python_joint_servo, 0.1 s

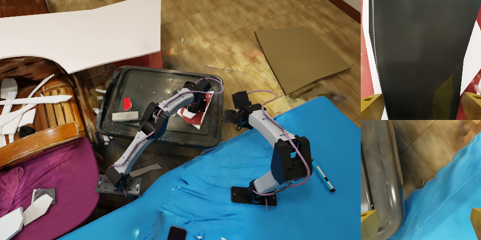R joints 18 93 62 -42 10 27, 339 -231 138, 34 -8 -94, -19 -98 1, 87. L joints -38 152 135 -58 -8 -28, 461 -18 47, 28 -5 -96, -16 -99 0, 74. Camera -141 21 1029, 46 3 -89, 8 -100 1
right.servo_j([0.311, 1.615, 1.090, -0.732, 0.175, 0.469])
right.gripper.move(0.087)
left.servo_j([-0.658, 2.651, 2.348, -1.010, -0.137, -0.483])
left.gripper.move(0.074)

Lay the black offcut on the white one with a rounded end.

right.gripper.move(0.088)
left.servo_j([-0.664, 2.656, 2.354, -1.012, -0.147, -0.482])
left.gripper.move(0.033)
